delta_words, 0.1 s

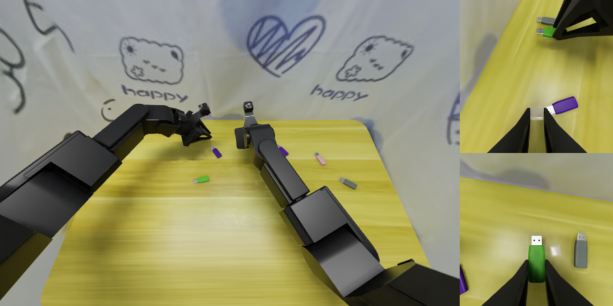R 60 544 381, -10 82 56, 98 0 18, 18. L -77 531 380, 66 72 20, 29 0 -96, 15. Base. Camera 593, 0 87 50, 100 0 0

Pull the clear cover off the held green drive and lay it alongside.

R left 5 down 9 away 11 tipnear 1 cw 4 close 18 L right 0 close 15
